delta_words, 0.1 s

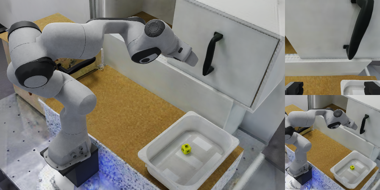R 198 729 1102, 45 73 52, 75 1 -66, 78. Camera 1181, 4 65 76, 100 -6 0

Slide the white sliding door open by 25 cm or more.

R right 61 up 32 near 6 tipaway 7 ccw 1 tipright 7
